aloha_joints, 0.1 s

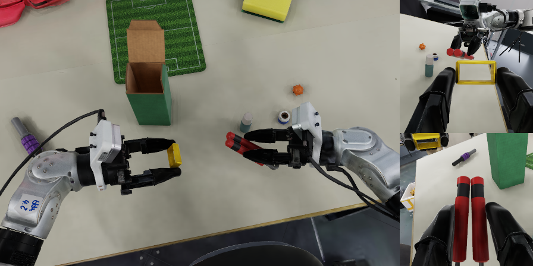R joints -25 -63 22 -1 65 10 55, 272 -91 102, 28 95 -15, 91 -31 -26, 31. L joints -46 62 -36 3 -68 10 -64, 265 43 150, -2 -100 -7, -97 0 23, 36. Camera 103 28 672, 34 -7 -94, -20 -98 0
[-0.798, 1.079, -0.626, 0.056, -1.188, 0.177, -1.120, 0.45, -0.440, -1.091, 0.391, -0.026, 1.130, 0.171, 0.958, 0.37]

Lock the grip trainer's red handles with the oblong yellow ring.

[-0.798, 1.079, -0.626, 0.056, -1.188, 0.177, -1.120, 0.00, -0.549, -0.996, 0.465, 0.024, 1.067, 0.156, 1.072, 0.00]
